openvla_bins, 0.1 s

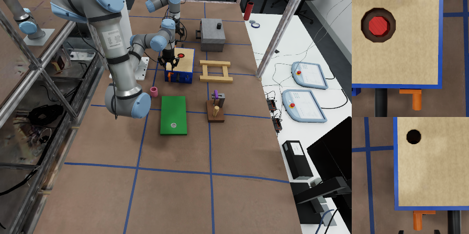R -47 -323 1260, -1 58 82, 99 9 -6, 42. L -9 -599 1454, -1 58 82, -99 -9 6, 88. Camera 986, 1 -58 -82

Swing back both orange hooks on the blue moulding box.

128 131 132 128 128 128 78 128 130 129 128 128 128 137
